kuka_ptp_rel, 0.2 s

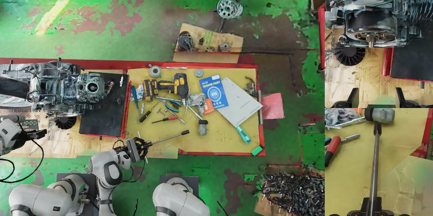R joints -26 -79 111 -147 42 114 103, 255 -137 50, 31 -77 -56, -94 -34 -5, 11. L joints -11 -66 14 -153 6 103 -8, 290 315 393, 27 -15 -95, 6 -98 17, 48. Camera 238 -216 1332, 18 1 -98, 3 -100 0

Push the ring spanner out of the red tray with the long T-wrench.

R: PTP_REL {A1 -0.52, A2 -0.11, A3 0.69, A4 0.36, A5 0.19, A6 0.30, A7 0.36}
R: GRIP(0.4)
L: GRIP(47.3)
